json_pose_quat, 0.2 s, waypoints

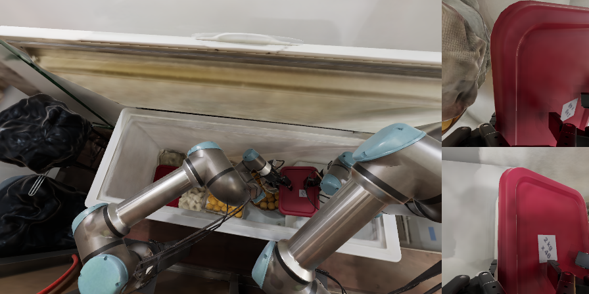R 427 -423 364, -24 16 -96, 2 99 16, 66. L 419 -301 313, -39 -74 -55, 1 -60 80, 69. Camera 182 -47 1456, 36 12 -92, 15 -99 -7
{"right": {"position": [0.427, -0.423, 0.364], "rotation": [0.119, -0.003, -0.990, -0.081], "gripper": 0.066}, "left": {"position": [0.419, -0.301, 0.313], "rotation": [0.439, 0.876, -0.085, -0.181], "gripper": 0.069}}

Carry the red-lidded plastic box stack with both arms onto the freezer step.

{"right": {"position": [0.425, -0.422, 0.360], "rotation": [0.122, -0.002, -0.989, -0.085], "gripper": 0.031}, "left": {"position": [0.419, -0.307, 0.315], "rotation": [0.443, 0.874, -0.089, -0.178], "gripper": 0.029}}
